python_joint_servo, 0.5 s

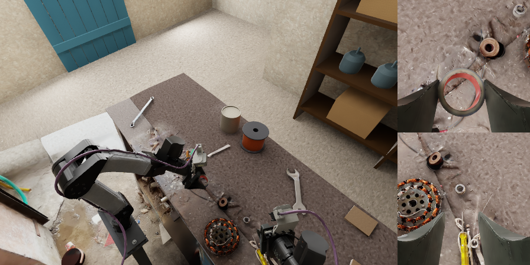R joints 25 82 48 5 -33 -17, 325 -66 139, 44 80 -42, 88 -48 0, 41. L joints 1 76 29 11 39 23, 324 221 74, 65 -62 -45, -68 -73 2, 55. Camera -4 -133 845, 45 53 -72, 76 -65 0
right.servo_j([0.437, 1.438, 0.832, 0.095, -0.570, -0.289])
right.gripper.move(0.041)
left.servo_j([0.017, 1.320, 0.503, 0.199, 0.677, 0.398])
left.gripper.move(0.055)

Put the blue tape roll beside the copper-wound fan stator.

right.gripper.move(0.042)
left.servo_j([-0.203, 1.258, 0.274, 0.455, 0.581, 0.311])
left.gripper.move(0.033)
